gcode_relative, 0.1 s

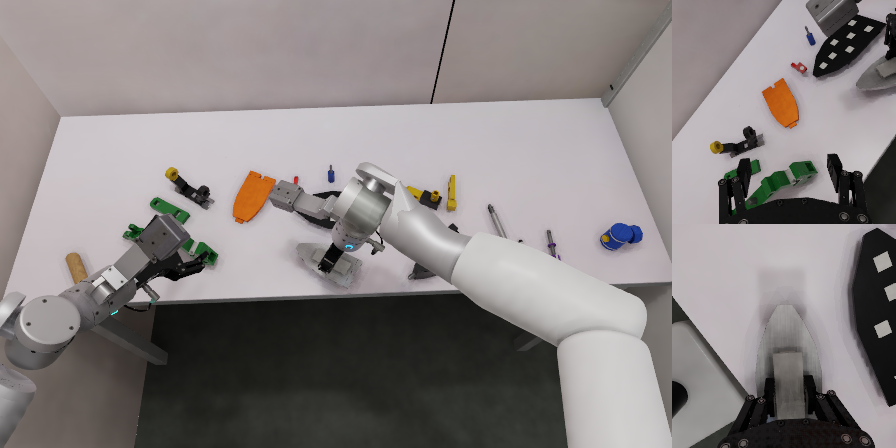R 505 15 49, 12 22 -97, 88 -48 0, 26. L 476 247 199, 74 -35 -57, -63 -66 -41, 72. Camera 147 -7 867, 47 1 -88, 0 -100 -1

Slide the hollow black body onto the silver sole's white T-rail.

T1 G91 G1 X0.1 Y0.6 Z0.1 A1.5 B0.2 C3.2 S0.0
